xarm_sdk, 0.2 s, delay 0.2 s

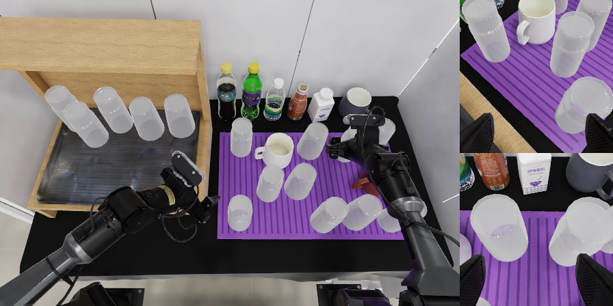R 381 -313 189, 68 -1 -73, -2 -100 0, 69. L 242 56 225, 45 -52 -73, -76 -66 0, 70. Camera -1 -5 865, 46 0 -89, -1 -100 -1
right.set_servo_cartesian([380.7, -312.8, 189.3, -179.8, -42.8, -1.3])
right.set_gripper_position(586)
left.set_servo_cartesian([242.2, 55.7, 225.1, 179.9, -43.5, -49.0])
left.set_gripper_position(593)

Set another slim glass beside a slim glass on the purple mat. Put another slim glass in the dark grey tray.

right.set_servo_cartesian([405.7, -354.9, 181.3, -179.8, -42.8, -7.1])
right.set_gripper_position(590)
left.set_servo_cartesian([222.5, 12.1, 191.4, 180.1, -42.8, -55.2])
left.set_gripper_position(588)
